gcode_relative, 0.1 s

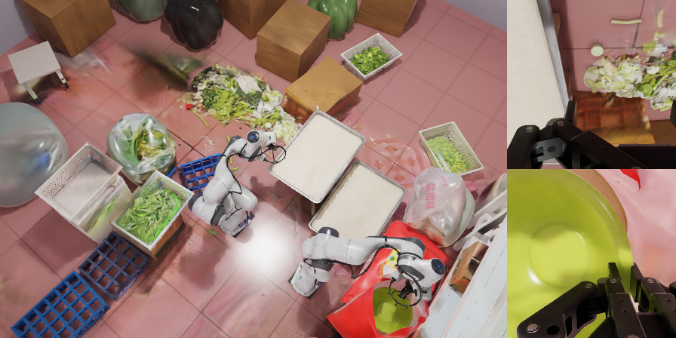R 30 -709 580, -21 3 -98, 97 -13 -21, 14. L 349 357 419, 49 3 -87, -3 100 2, 88. Camera -732 -401 2611, 36 29 -89, 64 -77 1

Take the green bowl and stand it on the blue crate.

T1 G91 G1 X8.8 Y2.0 Z26.6 A-3.2 B4.0 C2.0 S0.0
T2 G91 G1 X-2.6 Y-6.4 Z15.1 A-0.2 B0.4 C1.1 S88.4
